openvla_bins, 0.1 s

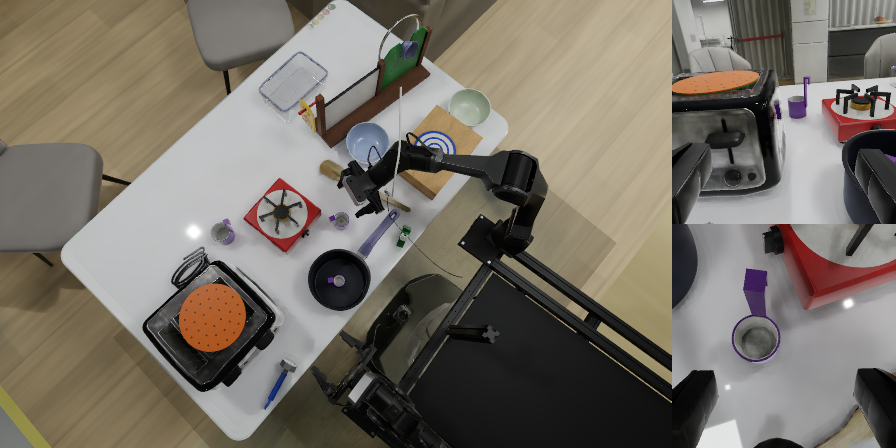R 42 -70 1096, -49 41 77, -50 -85 13, 79. L -14 304 930, -76 -62 20, 65 -69 30, 87. Camera 1154, 0 -25 -97

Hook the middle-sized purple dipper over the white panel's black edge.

128 130 128 127 128 127 233 128 128 128 128 128 128 255
